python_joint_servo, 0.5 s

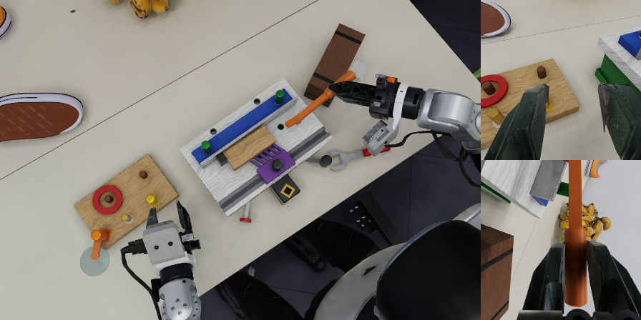R joints 1 -51 -22 -28 -31 -29 39, 291 -171 155, 79 51 -33, 18 33 93, 16. L joints 0 43 16 -39 -49 49 -4, 306 174 100, 87 -35 -35, -37 -93 0, 38. Camera 164 128 771, 20 -15 -97, -59 -81 1
right.servo_j([0.015, -0.898, -0.383, -0.490, -0.535, -0.501, 0.685])
right.gripper.move(0.016)
left.servo_j([0.003, 0.747, 0.273, -0.689, -0.856, 0.859, -0.070])
left.gripper.move(0.038)

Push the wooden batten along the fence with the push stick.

right.servo_j([0.184, -0.959, -0.609, -0.496, -0.153, -0.266, 0.954])
right.gripper.move(0.000)
left.servo_j([-0.017, 0.476, 0.113, -0.749, -0.739, 0.936, 0.413])
